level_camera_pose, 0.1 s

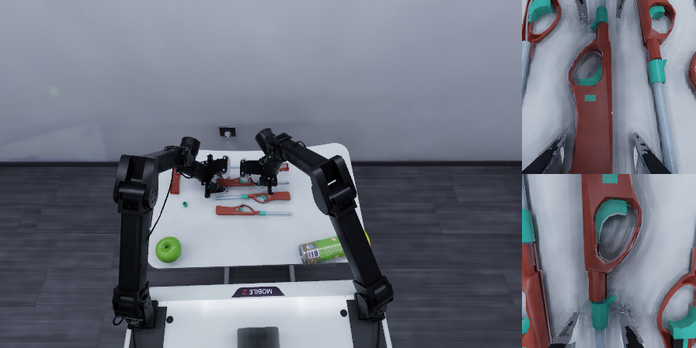R 2 976 526, -26 97 -2, -3 1 100, 31. L -135 981 524, 69 72 0, 2 -2 -100, 49. Camera 996, -1 87 50, 100 1 0
R501744381474597498497501600031 L466745381569572500502498400049

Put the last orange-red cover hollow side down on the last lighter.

R500736382469595498502503600032 L465736383570571508511500401050
